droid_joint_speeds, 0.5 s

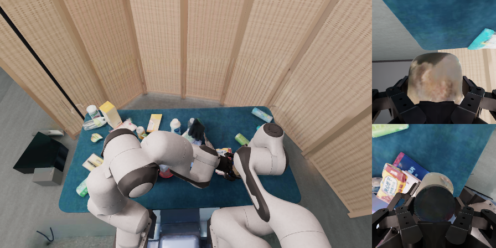R joints 8 -56 -18 -164 -16 109 18, 266 -304 294, 0 0 -100, -86 -51 0, 60. L joints -18 10 -38 -137 -120 145 -75, 265 -288 203, -6 -89 -45, 100 -7 0, 75. Camera -112 -15 1210, 53 3 -84, 8 -100 2

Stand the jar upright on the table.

[-0.30, 0.41, -0.39, -0.09, -0.29, 0.52, -0.04, 0.53, -0.06, -0.08, -0.01, -0.35, -0.70, -0.10, 0.51, 0.41]
